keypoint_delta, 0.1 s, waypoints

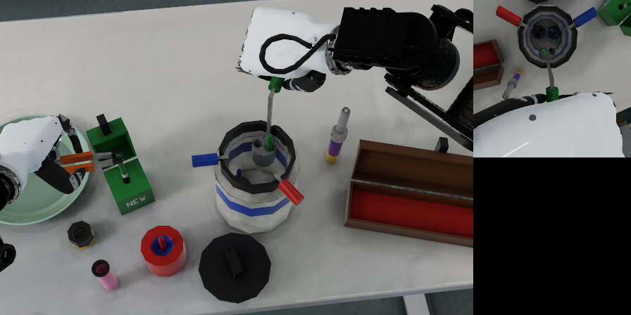R 55 658 463, -5 100 7, -92 -8 38, 14, tips -26 121 184, -32 161 205, -38 125 157, -59 130 148, -79 136 140. L -222 751 391, 50 85 15, -20 -5 98, 23, tips 10 117 196, 12 175 203, 23 127 151, 45 133 145, 66 138 140. Camera 888, 0 88 47, 100 0 0

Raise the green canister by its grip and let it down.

R501498501487498506512501496t500499501i500500500 L500501500503501486498500512t500499500i500500500
